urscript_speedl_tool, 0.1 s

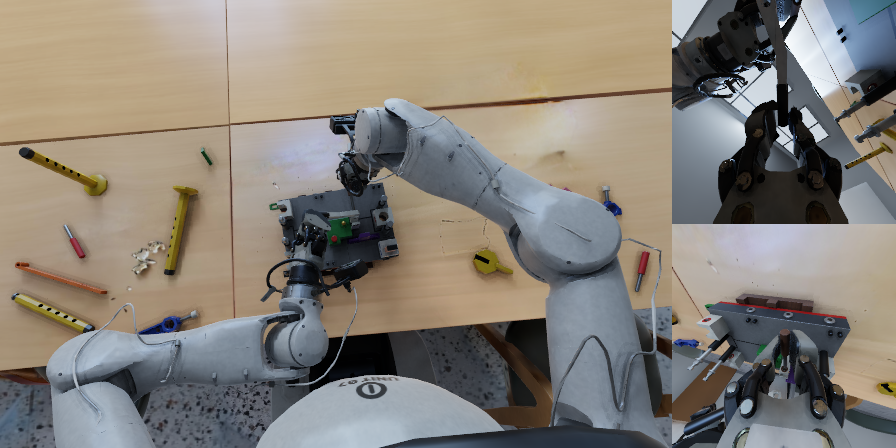R 32 795 268, -25 97 -4, 95 25 18, 12. L -49 693 158, 8 23 97, -61 78 -14, 14. Camera 909, 0 98 21, 100 0 0

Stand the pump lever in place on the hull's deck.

speedl(in_tool([0.000, 0.000, 0.000, 0.00, 0.00, 0.00]), a=5) # right
rq_move(255) # right
speedl(in_tool([0.021, 0.020, -0.005, 0.00, 0.04, 0.10]), a=5) # left
rq_move(255) # left
